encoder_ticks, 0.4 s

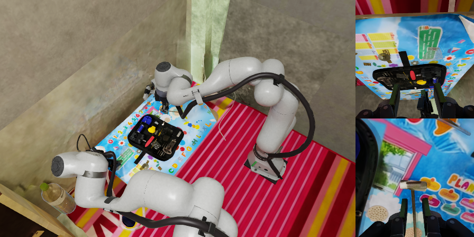R joints -5 8 23 -113 -4 120 -6, 557 -134 13, 0 0 -100, 47 -88 0, 26. L joints 22 -5 -10 -113 -34 98 -67, 519 281 134, 0 -56 -83, 100 0 0, 53. Camera -11 515 1231, 33 -44 -84, -80 -60 0
1997,2135,2315,764,2006,3415,1982,26,2302,1994,1938,757,1657,3167,1289,53

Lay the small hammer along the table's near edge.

1997,2132,2314,767,2013,3405,1981,0,2302,1994,1938,757,1657,3167,1289,52
